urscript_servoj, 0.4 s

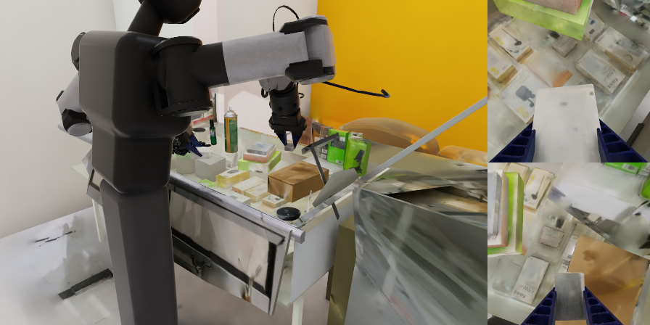R joints -96 -65 87 -110 -74 54 -40, 466 -120 146, 45 21 -87, 43 -90 1, 28. L joints 14 41 7 -132 60 63 115, 322 217 63, 53 -47 -70, -67 -74 0, 57. Camera -399 -875 523, 61 71 -36, 76 -65 0
servoj([-1.6791, -1.1402, 1.5268, -1.9136, -1.2871, 0.9373, -0.6946]) # right
rq_move(185) # right
servoj([0.2512, 0.7156, 0.1213, -2.3124, 1.0450, 1.0962, 2.0114]) # left
rq_move(115) # left

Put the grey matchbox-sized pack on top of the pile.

servoj([-1.6791, -1.1411, 1.5254, -1.9117, -1.2897, 0.9373, -0.6985]) # right
rq_move(255) # right
servoj([0.0752, 0.6710, 0.0390, -2.3876, 0.8209, 1.2593, 1.7059]) # left
rq_move(217) # left
